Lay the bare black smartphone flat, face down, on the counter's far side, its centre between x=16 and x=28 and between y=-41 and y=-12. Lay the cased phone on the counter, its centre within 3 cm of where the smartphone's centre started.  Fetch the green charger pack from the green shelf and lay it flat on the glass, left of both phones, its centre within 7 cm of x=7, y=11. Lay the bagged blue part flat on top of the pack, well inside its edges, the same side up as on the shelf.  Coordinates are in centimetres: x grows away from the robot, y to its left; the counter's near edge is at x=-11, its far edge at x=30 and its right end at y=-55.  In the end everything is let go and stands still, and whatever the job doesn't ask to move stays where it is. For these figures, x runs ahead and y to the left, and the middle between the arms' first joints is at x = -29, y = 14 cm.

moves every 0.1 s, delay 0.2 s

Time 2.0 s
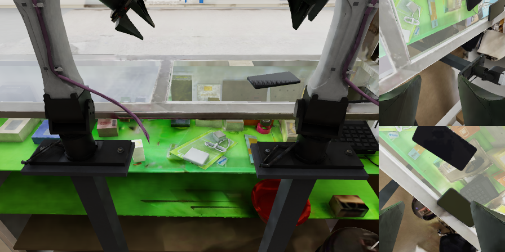C539 R571559429472592527565498576087 L469566430574565519567426492048

R491515511501480501500 L534507499493506480500
R490517511501478501500 L535509497490506479500
R490517512501477501500 L537509500492506477500
R490514510501480501500 L531507497491506480500
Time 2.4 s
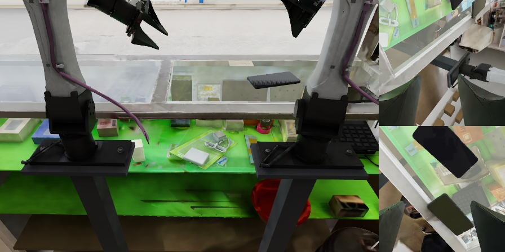C539 R570564431469593521553498585087 L478571432583554514555417492048

R490515510501478501500 L532509493487506479500
R491516511501477501500 L535509498489507477500
R491513511502480501500 L530506495488506480500
R491514512502478501500 L529508490483507481500
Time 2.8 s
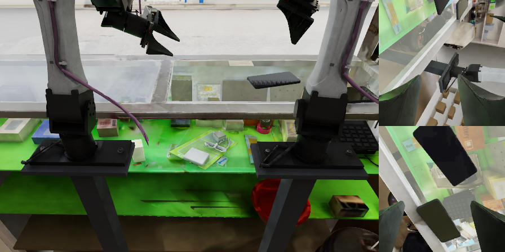C539 R570570433466593514536499593087 L487577435592539510539409491048

R490514513502475500500 L529507493485507480500
R490519515501472500500 L522504491485507485500
R491520518502471500500 L512502483478506492500
R493520519503471499500 L504496488485505495500
